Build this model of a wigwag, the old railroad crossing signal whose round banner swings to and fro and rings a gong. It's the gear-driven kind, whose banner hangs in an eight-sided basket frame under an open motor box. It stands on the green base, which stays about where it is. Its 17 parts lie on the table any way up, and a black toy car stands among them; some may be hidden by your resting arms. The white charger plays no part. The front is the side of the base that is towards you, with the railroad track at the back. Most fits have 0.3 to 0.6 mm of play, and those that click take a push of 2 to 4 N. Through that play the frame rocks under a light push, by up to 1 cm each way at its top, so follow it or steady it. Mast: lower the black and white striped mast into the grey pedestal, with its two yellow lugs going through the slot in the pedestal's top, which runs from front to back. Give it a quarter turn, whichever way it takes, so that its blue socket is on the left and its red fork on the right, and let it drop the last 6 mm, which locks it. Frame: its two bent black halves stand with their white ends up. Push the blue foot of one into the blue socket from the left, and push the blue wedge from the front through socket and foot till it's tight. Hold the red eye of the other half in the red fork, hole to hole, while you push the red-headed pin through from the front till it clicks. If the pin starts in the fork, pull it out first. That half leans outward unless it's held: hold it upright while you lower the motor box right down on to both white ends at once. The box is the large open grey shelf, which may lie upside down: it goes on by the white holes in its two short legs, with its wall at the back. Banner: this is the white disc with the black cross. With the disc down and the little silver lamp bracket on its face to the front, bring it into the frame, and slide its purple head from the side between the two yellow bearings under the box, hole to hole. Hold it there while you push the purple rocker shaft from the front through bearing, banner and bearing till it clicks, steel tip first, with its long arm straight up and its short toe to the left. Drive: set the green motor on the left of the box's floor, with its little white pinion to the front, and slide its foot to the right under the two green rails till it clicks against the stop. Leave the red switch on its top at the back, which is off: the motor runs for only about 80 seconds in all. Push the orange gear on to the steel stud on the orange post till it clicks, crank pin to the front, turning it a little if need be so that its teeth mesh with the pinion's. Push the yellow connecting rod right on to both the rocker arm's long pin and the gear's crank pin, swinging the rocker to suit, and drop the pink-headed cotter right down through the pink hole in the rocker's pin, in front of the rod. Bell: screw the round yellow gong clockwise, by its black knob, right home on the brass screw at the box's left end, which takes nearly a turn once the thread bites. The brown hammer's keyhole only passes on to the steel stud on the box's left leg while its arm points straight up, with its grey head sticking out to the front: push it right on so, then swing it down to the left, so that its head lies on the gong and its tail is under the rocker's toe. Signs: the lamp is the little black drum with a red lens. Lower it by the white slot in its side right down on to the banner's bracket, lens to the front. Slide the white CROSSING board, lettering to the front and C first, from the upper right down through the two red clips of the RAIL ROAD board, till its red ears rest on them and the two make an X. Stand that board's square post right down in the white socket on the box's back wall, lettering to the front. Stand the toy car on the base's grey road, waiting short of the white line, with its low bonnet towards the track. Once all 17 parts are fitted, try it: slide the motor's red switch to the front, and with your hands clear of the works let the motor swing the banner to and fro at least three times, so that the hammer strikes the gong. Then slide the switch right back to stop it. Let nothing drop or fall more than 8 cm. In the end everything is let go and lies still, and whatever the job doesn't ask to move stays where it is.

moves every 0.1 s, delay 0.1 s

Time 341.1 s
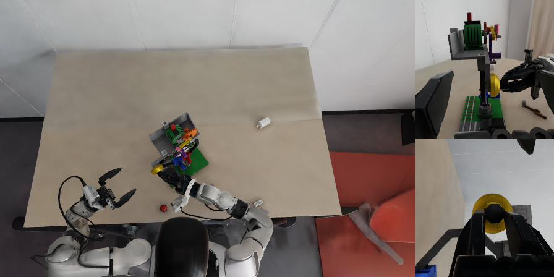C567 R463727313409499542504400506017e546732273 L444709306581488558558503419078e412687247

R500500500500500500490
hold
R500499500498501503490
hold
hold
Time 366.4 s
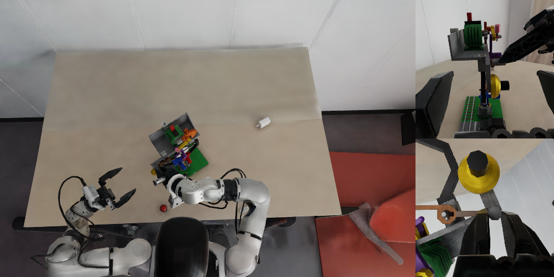C567 R464717315438551559422467447012e537698291 L445709306581488558558503419078e412687247

R500506503511500487490
R500505503509500488490
R500502504505501494490
R500500504502502498490
R500499504
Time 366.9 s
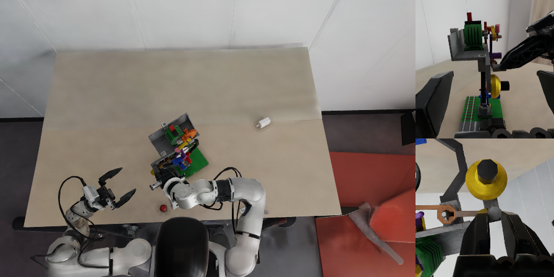C567 R464718315444553563419482444012e534695292 L445709306581488558558503419078e412687247

R501499503
R501499503
R500499503
R500499503
R500499502
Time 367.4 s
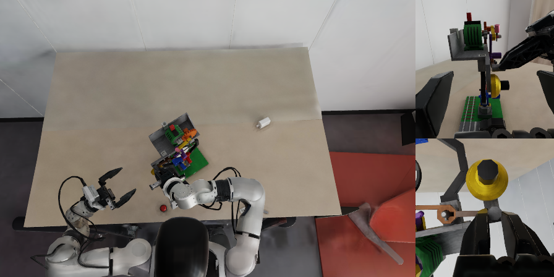C567 R464718316445553564419483444012e534695292 L445709306581488558558503419078e412687247

hold
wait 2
R500500500501500501514
R500500500501500501509
R500500500500500500506
hold
